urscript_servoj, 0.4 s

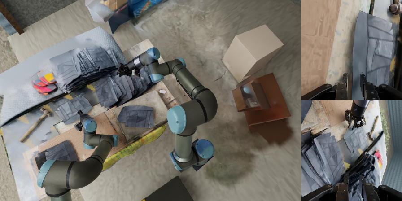R joints 73 -73 97 -134 -44 28, 708 -258 282, 44 63 -64, 36 53 77, 21. L joints 49 -44 98 -177 -60 54, 738 104 10, 69 8 -72, 72 5 69, 25. Camera 18 6 1372, 34 -26 -91, -61 -79 0
servoj([1.2765, -1.2699, 1.6845, -2.3457, -0.7685, 0.4809]) # right
rq_move(193) # right
servoj([0.8608, -0.7679, 1.7095, -3.0962, -1.0453, 0.9498]) # left
rq_move(181) # left

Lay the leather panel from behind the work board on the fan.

rq_move(192) # right
servoj([0.8686, -0.7600, 1.6920, -3.0888, -1.0497, 0.9578]) # left
rq_move(182) # left
